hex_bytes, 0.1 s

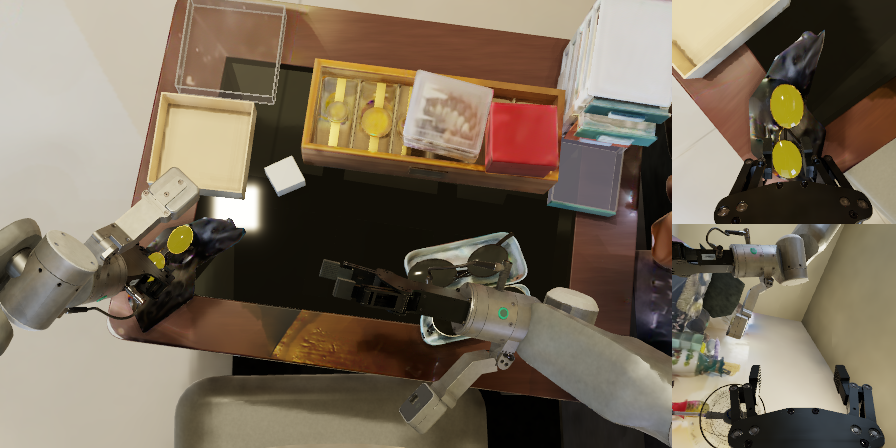R 6 905 122, -94 -27 18, 19 -91 -38, 69. L -223 1091 167, 21 95 22, 73 0 -69, 26. Camera 1157, 0 98 19, 100 0 0

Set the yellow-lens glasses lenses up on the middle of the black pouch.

8008008008008008000108067EE7F67F880C7F9B94
